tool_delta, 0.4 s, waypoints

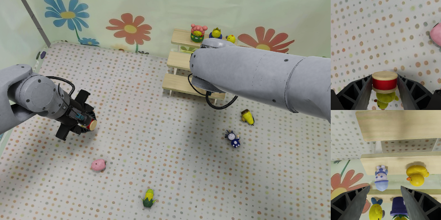R 151 658 467, 20 78 59, -95 1 30, 40. L -222 753 318, 31 95 8, -42 22 -88, 31. Camera 819, 0 90 43, 100 0 0

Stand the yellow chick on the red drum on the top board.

R537471485480523454501 L547405491521460546483
